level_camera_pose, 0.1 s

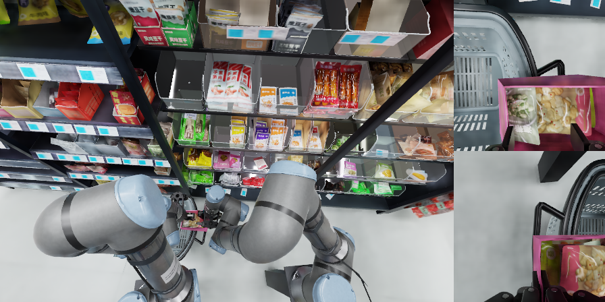R -85 1073 202, -16 97 -17, -99 -16 6, 5. L -198 1052 203, 18 98 2, 98 -18 -4, 60. Camera 1622, 1 86 52, 100 -1 0
R479768301484597483401484506005 L451763301518598502598482496060

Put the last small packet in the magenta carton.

R479768301484597483401484506000 L451762301518598502598482496060
